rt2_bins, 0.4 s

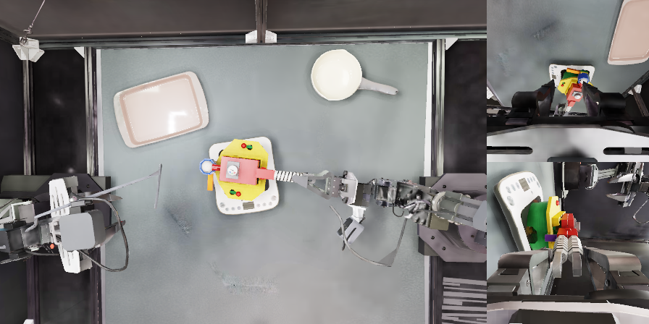R 97 -79 119, 11 99 -11, 2 11 99, 39. L 44 254 238, 8 -50 -86, 99 17 -1, 36. Camera 149 -1 773, -3 6 -100, 0 -100 -6

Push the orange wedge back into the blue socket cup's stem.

0 128 129 132 122 128 128 255 128 128 128 128 128 128 86
